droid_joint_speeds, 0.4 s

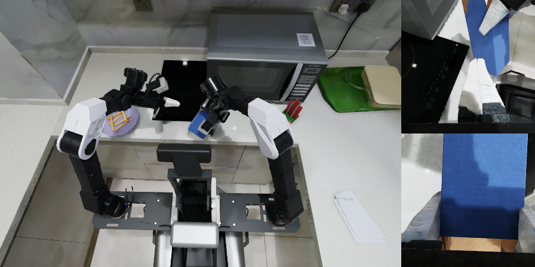R joints 37 123 -100 42 1 -115, 363 -42 153, 35 28 -89, 38 83 41, 81. L joints -17 111 -74 8 -49 33, 362 96 219, 24 -83 -50, -96 -28 0, 0. Camera -147 -36 888, 49 3 -87, 4 -100 -2

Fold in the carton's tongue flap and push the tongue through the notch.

[0.24, -0.06, 0.26, -0.31, -0.54, -0.34, 0.33, 0.00, 0.00, 0.00, 0.00, 0.00, 0.00, 1.00]
